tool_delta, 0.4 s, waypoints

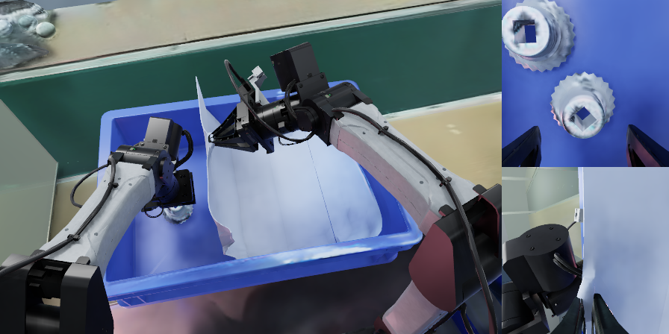R -60 525 375, -89 45 -2, 44 89 6, 9. L -171 704 344, -4 97 25, 99 -1 17, 62. Camera 788, 0 86 51, 100 0 0

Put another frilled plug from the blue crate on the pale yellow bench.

R499499500501500500491 L493499523500498500501
